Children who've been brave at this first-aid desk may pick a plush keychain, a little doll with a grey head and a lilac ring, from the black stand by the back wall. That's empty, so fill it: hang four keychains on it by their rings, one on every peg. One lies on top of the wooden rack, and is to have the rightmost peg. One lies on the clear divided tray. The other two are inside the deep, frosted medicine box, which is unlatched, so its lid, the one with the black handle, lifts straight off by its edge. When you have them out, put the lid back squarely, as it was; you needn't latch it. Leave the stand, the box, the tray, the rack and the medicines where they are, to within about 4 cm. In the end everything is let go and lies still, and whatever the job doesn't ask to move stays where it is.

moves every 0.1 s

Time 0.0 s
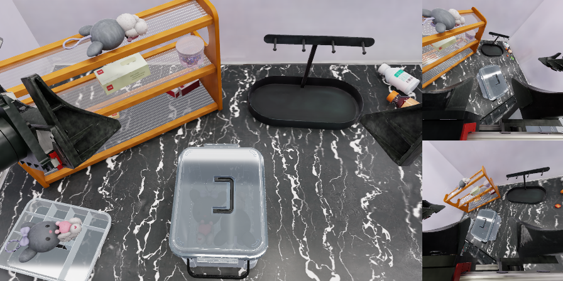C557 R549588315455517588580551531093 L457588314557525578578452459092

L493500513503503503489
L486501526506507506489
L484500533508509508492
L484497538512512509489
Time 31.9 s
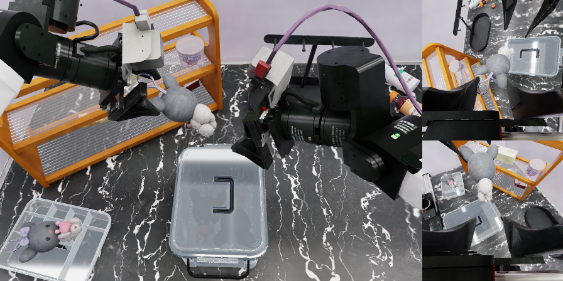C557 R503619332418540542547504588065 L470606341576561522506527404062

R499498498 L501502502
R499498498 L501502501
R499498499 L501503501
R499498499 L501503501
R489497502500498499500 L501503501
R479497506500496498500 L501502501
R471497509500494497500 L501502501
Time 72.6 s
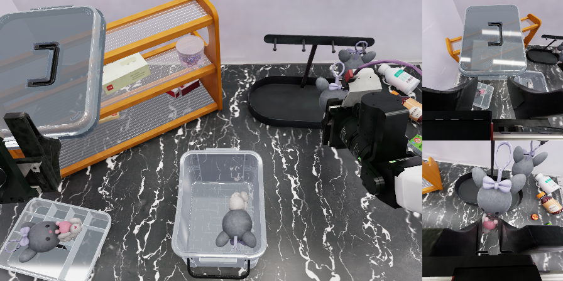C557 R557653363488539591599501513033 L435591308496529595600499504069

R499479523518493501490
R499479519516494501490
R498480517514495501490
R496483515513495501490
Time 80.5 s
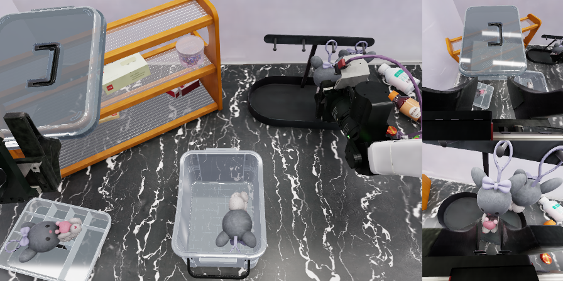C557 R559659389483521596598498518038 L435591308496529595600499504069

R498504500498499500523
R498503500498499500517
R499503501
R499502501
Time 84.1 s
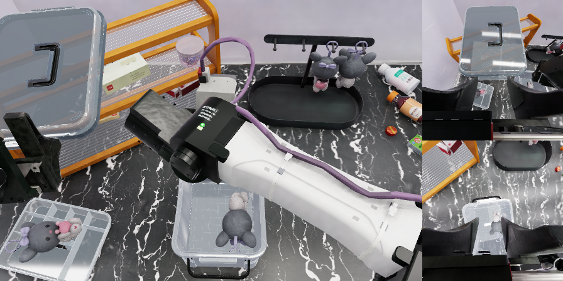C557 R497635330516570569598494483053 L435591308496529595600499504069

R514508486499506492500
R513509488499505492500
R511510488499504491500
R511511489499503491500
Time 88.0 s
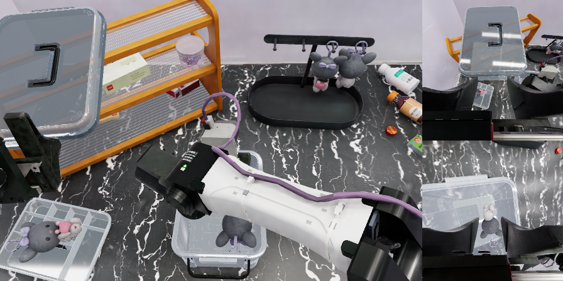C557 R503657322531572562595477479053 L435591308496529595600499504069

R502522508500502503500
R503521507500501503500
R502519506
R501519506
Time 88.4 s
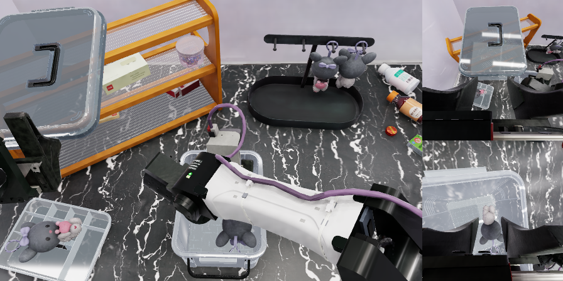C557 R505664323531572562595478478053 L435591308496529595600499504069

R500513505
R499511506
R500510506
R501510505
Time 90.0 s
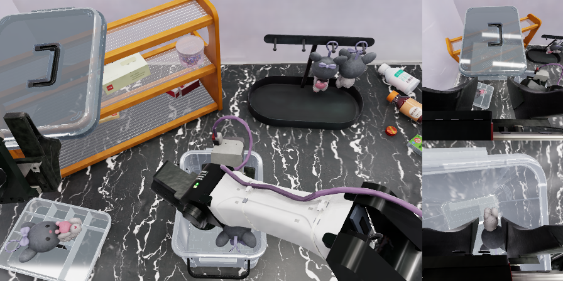C557 R505672324529572563596481478053 L435591308496529595600499504069

R502504502498500499460
R502504502498500499460
R502504502498500499469
R502504502498500499470
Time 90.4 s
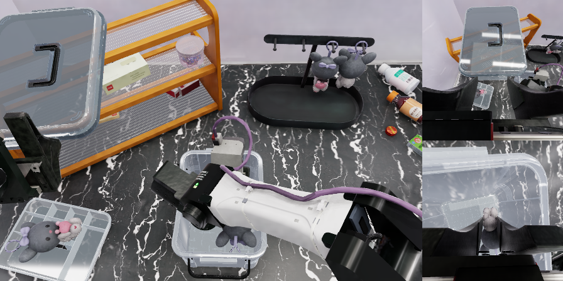C557 R505672324529572563596481478032 L435591308496529595600499504069

R502504502498500499470
R502503502
R502503502
R502503501
R501503500
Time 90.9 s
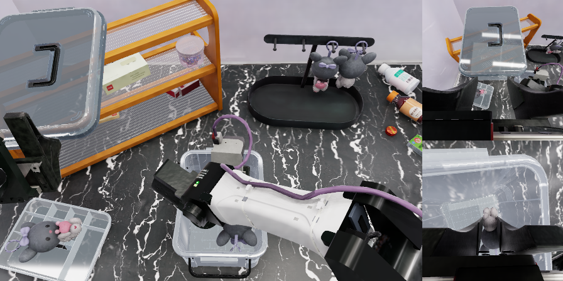C557 R505672324529572563596480478032 L435591308496529595600499504069

R501503500
R501503500
R501503500
R501503500
R499493501
R498484502
R496470503499501501490
R493458502
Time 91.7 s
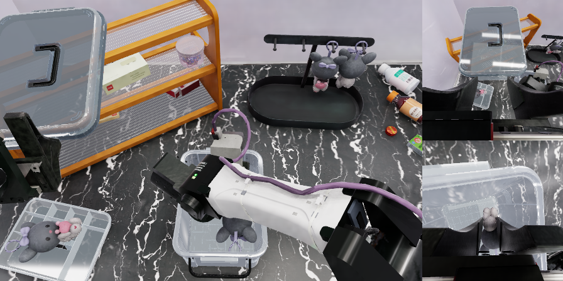C557 R505669326530573562595479477032 L435591308496529595600499504069

R491443503503500504490
R492436503504499504490
R497433502504498504490
R499428502504496504490
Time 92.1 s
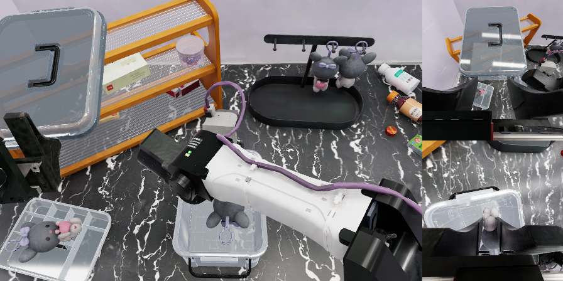C557 R501655329527572564596484477032 L435591308496529595600499504069

R506428501504490503490
R512427500503485503490
R519428498502479503490
R521429498502474504490
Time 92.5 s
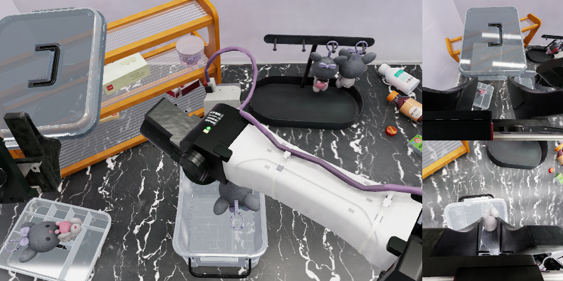C557 R503642331521572566598484487032 L435591308496529595600499504069

R522439498502471504490
R520450499502469504490
R517461500502467505490
R515467501502466505490
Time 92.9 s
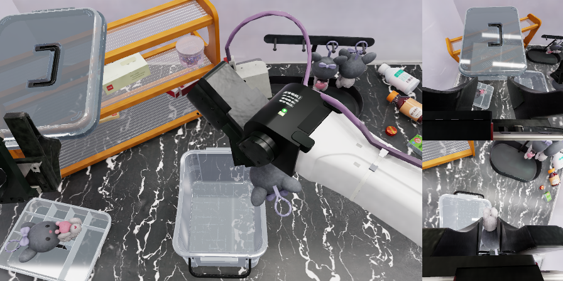C557 R515629330503575566598484514032 L435591308496529595600499504069

R514473501502466506490
R512476501504465507490
R512485500504465508490
R511490500505464508490
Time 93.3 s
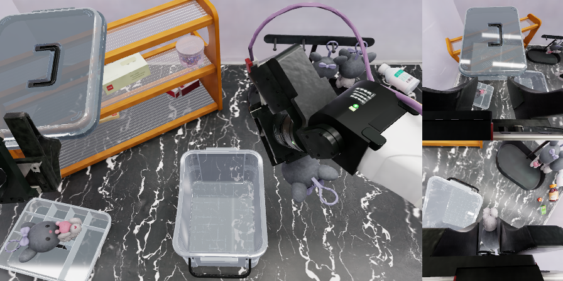C557 R525629331485579560591487540032 L435591308496529595600499504069

R510495501505464509490
R508497502506464509490
R507500501507463509490
R507502501508463509490
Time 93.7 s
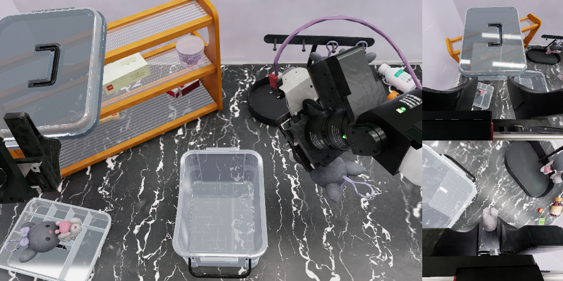C557 R534636331468581549577492563032 L435591308496529595600499504069

R507504500508462510490
R507505501509462510490
R507506501509462510490
R507509501509462509490
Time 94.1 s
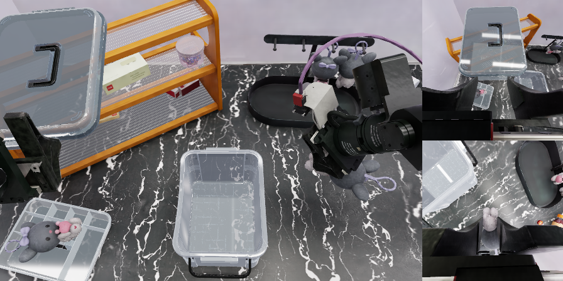C557 R543643331453580537557496582032 L435591308496529595600499504069

R508514500508461509490
R509522498505462507490
R510526493503462507490
R510525491502463507490
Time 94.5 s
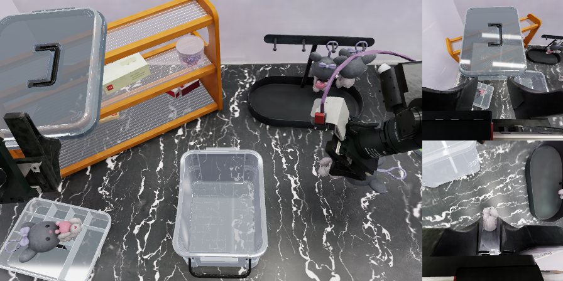C557 R551654332442579521531498595032 L435591308496529595600499504069

R506521492503465508490
R503517495505467508490
R495514496506472508490
R490511496506477508490
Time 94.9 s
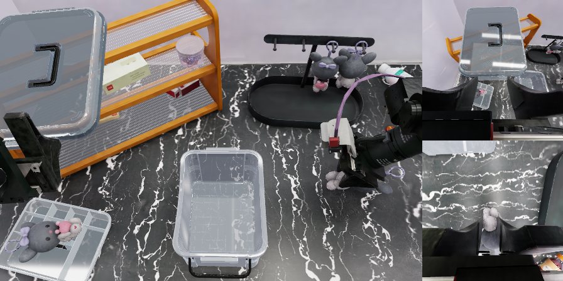C557 R556664331437578505508500600032 L435591308496529595600499504069

R487507498505482508490
R487503499504487508490
R488500500504491507490
R488498500503493507490
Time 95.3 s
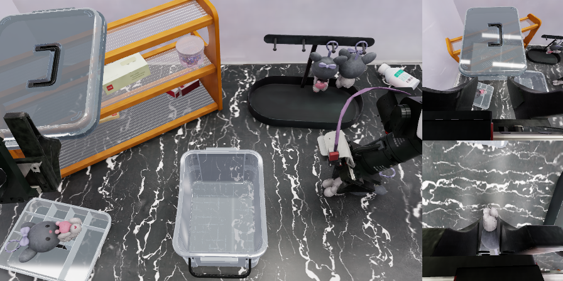C557 R555670330436577496493499600032 L435591308496529595600499504069

R489496500503495507490
R489495500502496507490
R489495500502498507490
R489496500502499507490
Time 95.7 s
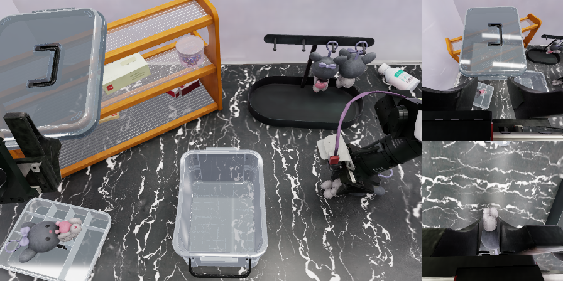C557 R555672330436577495489498599032 L435591308496529595600499504069

R488497500502499506490
R488498499502499506490
R489498498501499506490
R489498497500499506490
R489497497500499506490
R489497497500499506490
R489497497500499506490
R489497497500499506490
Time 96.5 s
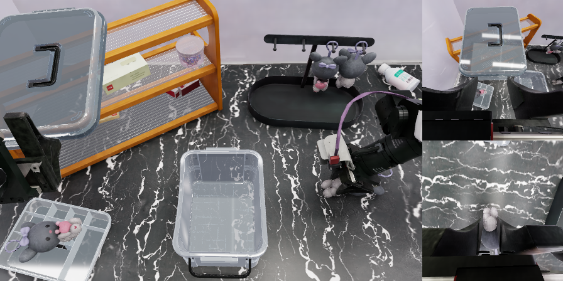C557 R555672331436576495489497599032 L435591308496529595600499504069

R489497497500499506490
R490498496500499505490
R492498496500500504490
R494499497
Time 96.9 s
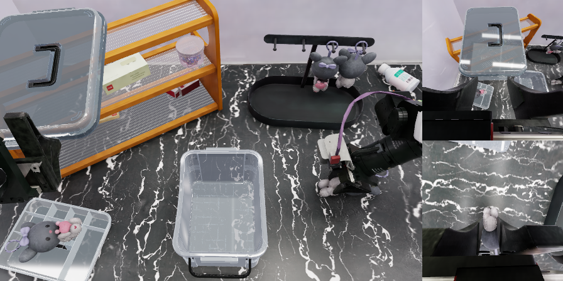C557 R553672331432574496489496599032 L435591308496529595600499504069

R496499498
R497498498
R498498497
R498498497
R498498497
R498498497
R498498497
R498498497
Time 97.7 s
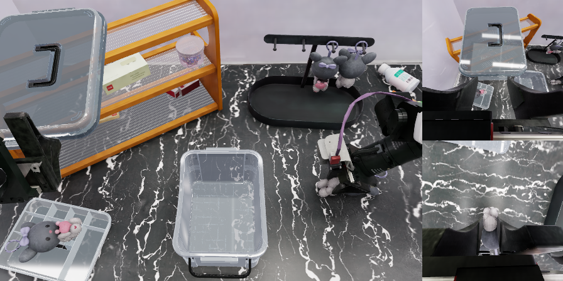C557 R553672331432573496489495599031 L435591308496529595600499504069

R499498498
R499498499
R500498499500500499526
R500498499500500499526
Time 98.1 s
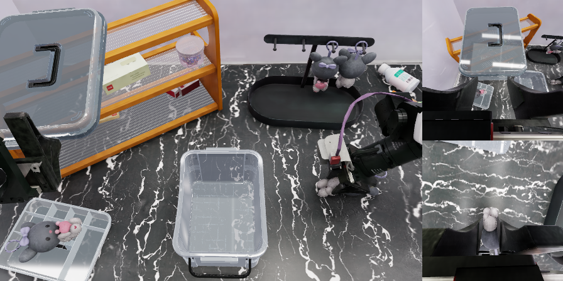C557 R553672331432573496489495599043 L435591308496529595600499504069

R500498499500500499524
R500497500
R500496501
R500496501
R500496501
R502483501501502499500
R504469502500505499500
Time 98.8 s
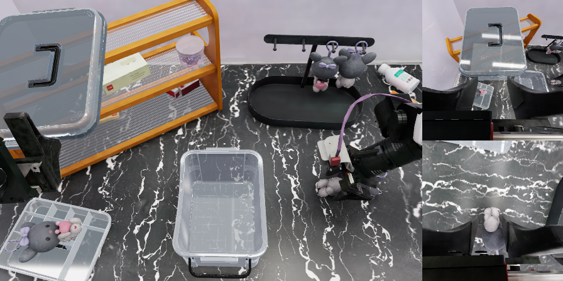C557 R553672330431573496490497599056 L435591308496529595600499504069

R506458502500508499500
R508450504501510498500
R507456504500515498500
R506466501498519498500
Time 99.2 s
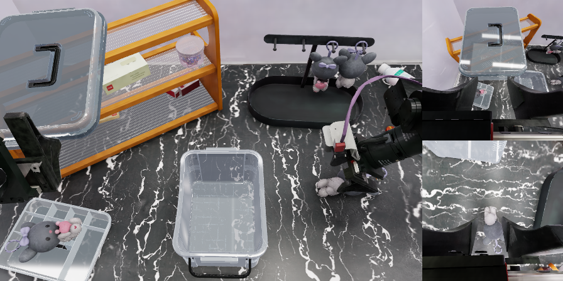C557 R553662331432573501496495600056 L435591308496529595600499504069

R506477501496524498500
R506485501496527497500
R506490503497529497500
R505491507498530496500
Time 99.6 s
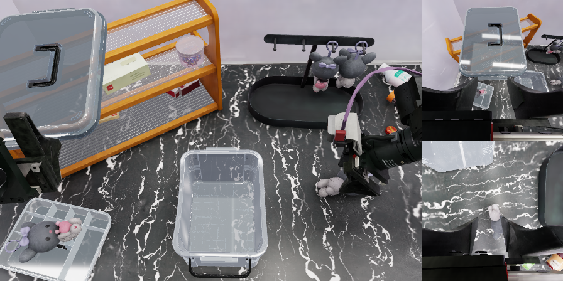C557 R554657328434574513521502598056 L435591308496529595600499504069

R504491511499531496500
R503491513500532496500
R504492513500533497500
R505492513500533497500
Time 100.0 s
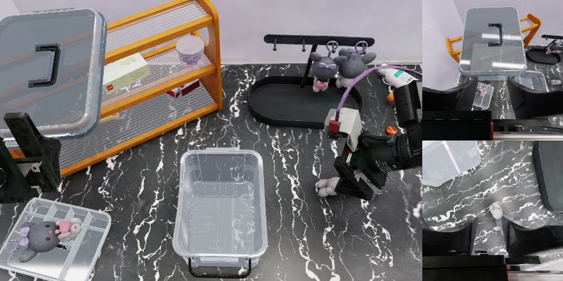C557 R554657328442577525546506589056 L435591308496529595600499504069

R505491514501531498500 L514505495499502500490
R505491515502529498500 L527511489499503500490
R505492515503526498500 L533514486499503500490
R505492514503525498500 L533520485498501500490
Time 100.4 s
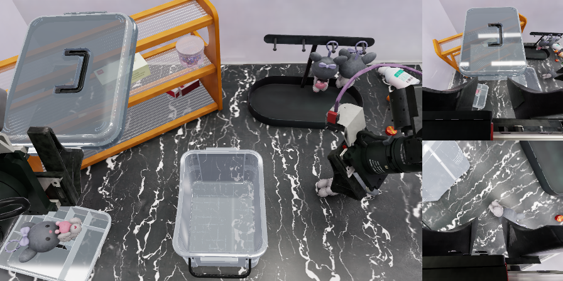C557 R554656328449579534564508576056 L443591305505528596600498495069

R505491514503525498500 L526524486497496501490
R506491514503524498500 L522523487498494502490
R506490514504524498500 L524523486498495502490
R506490514504525498500 L523521486499495502490
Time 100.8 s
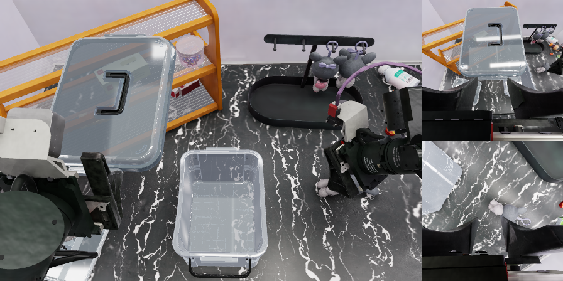C557 R554656328459581541579509561056 L457598300509532594600499491069

R505491513504524498500 L520518486500496502490
R505490514505525499500 L520516485501496501490
R506490514505525499500 L520514485502496500490
R507490514505524499500 L517510487502495500490
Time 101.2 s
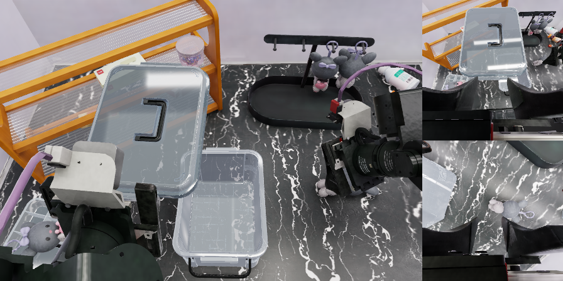C557 R554656328468583546589510544056 L468606294511536593599500488069

R506489514505525499500 L518512488502495500490
R506489514505526499500 L518513488503495500490
R505488514506524499500 L514510489503496501490
R506488514506525500500 L516513489503496501490
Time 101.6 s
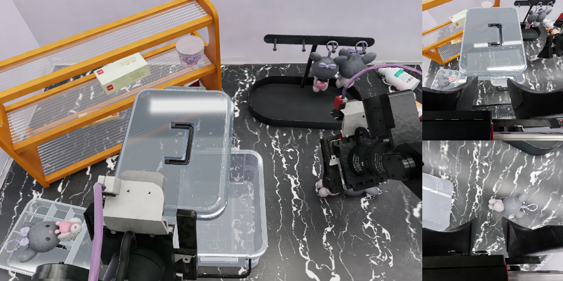C557 R554657327477584549596510527056 L478614289510540591599499489069

R507487514506526500500 L516513490503495501490
R507487514506524500500 L514511491504496501490
R506486514506525500500 L515514490504496502490
R506486513506526499500 L516515490503496502490
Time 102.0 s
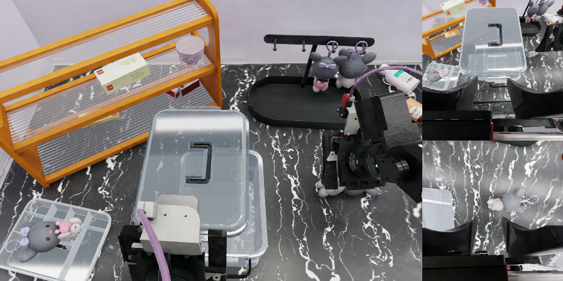C557 R554657327487585551599511508056 L485621285508542591600498492069

R506486513506524499500 L514511491503497502490
R506486513505526499500 L516515491503497503490
R507485515505528500500 L516518490502498503490
R507486515505524499500 L510512492502499503490
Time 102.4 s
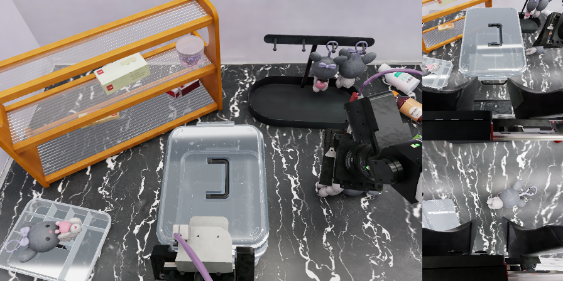C557 R554656327496585553599512488056 L493629282506542590600497495069

R507489514505526499500 L505516495501499504490
R507492512504528499500 L501517499500499503490
R507491512504530499500 L498521502500500503490
R507491513504529499500 L495526504499500505490
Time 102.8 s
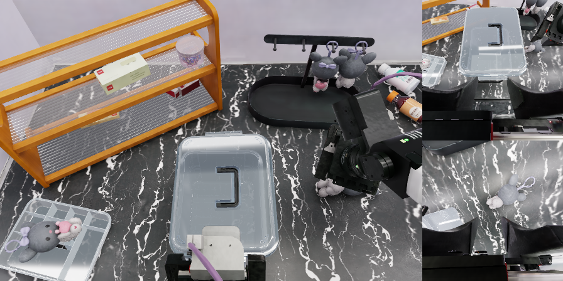C557 R553656327506586551594513467056 L497634280507544590600494496069

R508490512504526498500 L492525504500501507490
R508491511504528498500 L491514504500500507490
R508492510505530498500 L490507504501500507490
R508492510505533499500 L489502503502500508490
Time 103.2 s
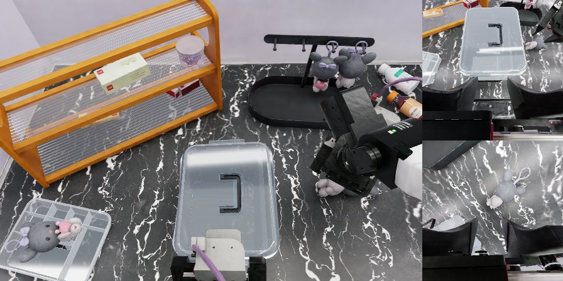C557 R553656327516587547584514447056 L498639281507545589600492496069

R509493510505534499500 L487502503502500509490
R510493510505535498500 L486502503502500510490
R510494509505535498500 L486502503502500510490
R510496508505534498500 L485502503502500510490
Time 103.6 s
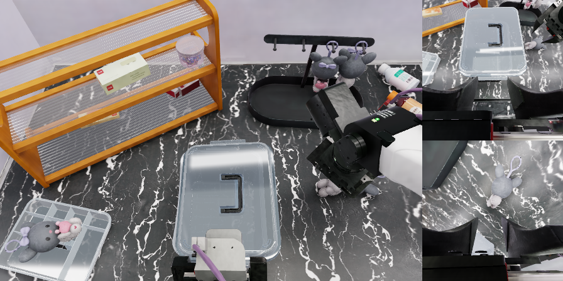C557 R552656328525587542567515428056 L498639281508546589600492496069

R511497507504534497500 L485501503502500510490
R512499507505529497500 L485501503502500510490
R512500508505524496500 L485501503503500510490
R512502507505519495500 L485501503503500510490
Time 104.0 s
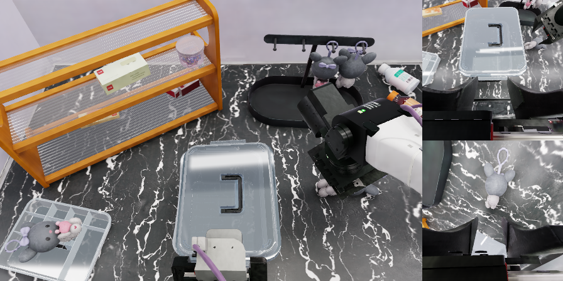C557 R552658327534588532544516411056 L498639281508546589600492496069

R511502508505517495500 L485501504503500510490
R510502510505515495500 L485501503503500510490
R509499511505512494500 L485501503503500510490
R509495511505508494500 L485501503503500510490
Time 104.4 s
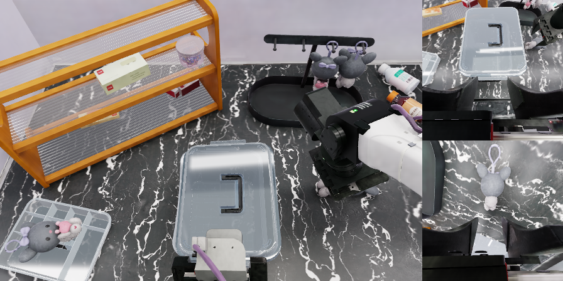C557 R553661327537589528532516407056 L498639281508546589600492495069

R509493511505505494500 L485501504503500510490
R509492510505503494500 L485501504503500510490
R509492509505502493500 L486501503502500509490
R509492509505502493500 L486501503502500509490
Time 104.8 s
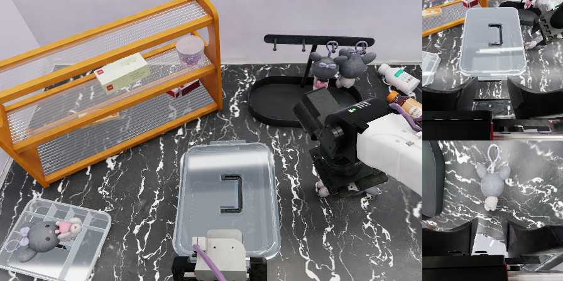C557 R553661328537589528531517406056 L498639281508546589600492495069

R509492509504502493500 L487501503503500509490
R509492509504502493500 L487501503503500509490
R509492509504502493500 L487501503502500508490
R509493509504501493500 L487501503502500508490
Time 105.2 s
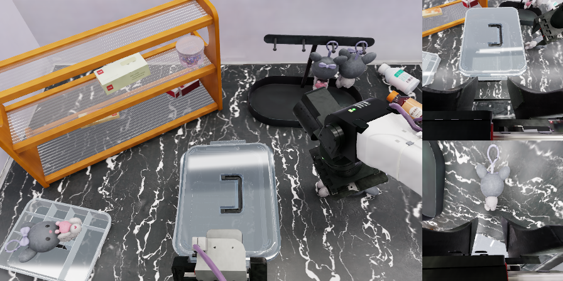C557 R553661327537589528530517406056 L498639281508546589600492495069

R509493509504501493500 L487501503503500509490
R509493509504501493500 L487500503503500509490
R509493509504501493500 L487500503502500509490
R509493510504501493500 L487500503503500508490
R509493510504501493500 L487500503503500508490
R508494509504501494500 L487500503502500508490
R508495507503501494500 L487500503502500508490
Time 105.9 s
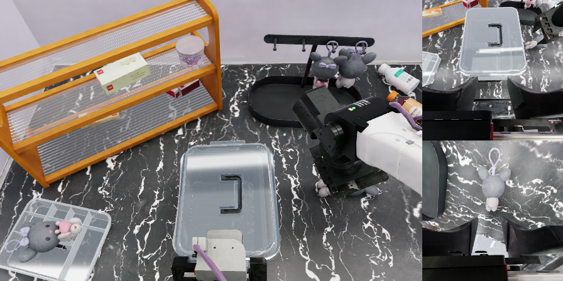C557 R553660328539588529530517406056 L498639281508546589600493495069

R508496506503501495500 L488500503503500508490
R507496506503501495500 L487500503503500508490
R507496506503501495500 L487500503502500508490
R507496506503501495500 L487500503502500508490
R507496506503501495500 L487500503503500508490
R507496506503501495500 L487500503503500508490
R506496506503501495500 L487500503503500508490
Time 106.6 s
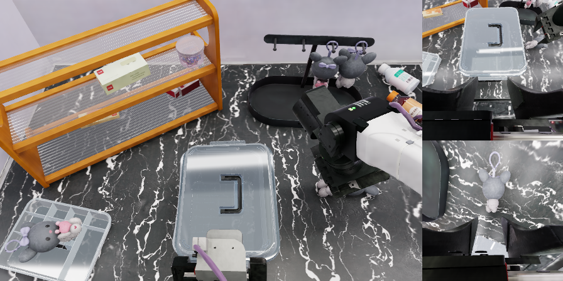C557 R554660329541586529530518406056 L498639281508546589600493495069

R504497505502501497500 L487500503502500508490
R502498503 L487499503502500508490
R501499501 L487500503503500508490
L487500503503500508490
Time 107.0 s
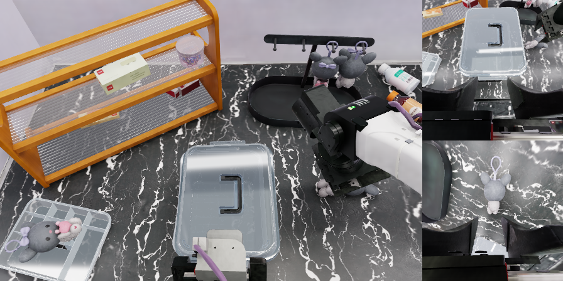C557 R555659330542585530530518406056 L498639281507546589600493495069

L487500503503500508490
R504513502498500499500 L487501505503500508490
R507523502497500499500 L487503505503500508490
R508528502497500499500 L489503506503500507490
R508530501496500499500 L491502506503500505490
